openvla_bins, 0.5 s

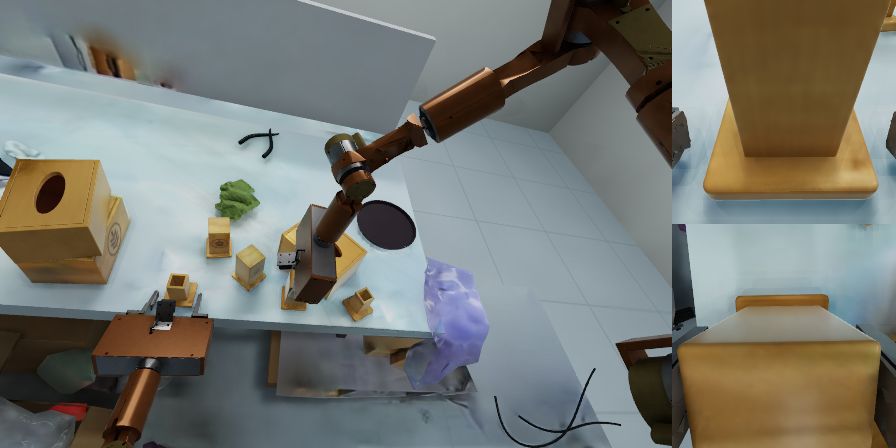R -84 117 645, -41 60 68, -5 -76 64, 42. L -307 146 620, -15 -48 86, 97 12 23, 70. Base. Head -27 53. Camera 642, 25 -63 -74

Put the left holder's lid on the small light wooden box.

127 130 131 127 129 128 115 128 128 128 128 128 128 213 128 128 128 128 128
